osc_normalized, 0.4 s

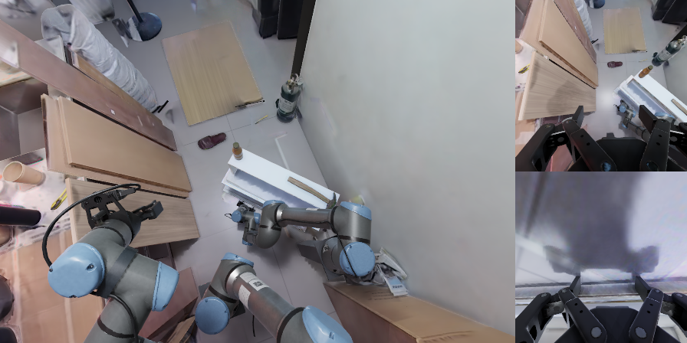R 448 33 8, 28 -33 -90, 77 64 0, 87. L 376 335 1185, 48 2 -88, 0 -100 -2, 87. Camera 188 39 1847, 26 -9 -96, -33 -94 0

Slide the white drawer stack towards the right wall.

[0.033, -0.030, -0.001, -0.003, 0.005, -0.018, -1.00, 0.000, 0.000, 0.000, 0.000, 0.000, 0.000, -1.00]
